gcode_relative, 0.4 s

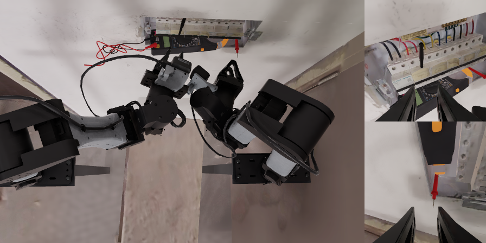R 270 -203 20, 90 -27 -34, 31 -15 94, 30. L 266 -44 132, 94 -30 -15, -32 -93 -17, 27. Camera -2 3 918, 14 -8 -99, -1 -100 8

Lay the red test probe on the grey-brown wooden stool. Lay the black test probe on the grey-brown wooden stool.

T1 G91 G1 X8.6 Y-3.1 Z-2.2 A0.0 B-0.3 C0.0 S29.8
T2 G91 G1 X8.4 Y-2.9 Z-1.6 A-0.1 B0.0 C0.1 S26.4
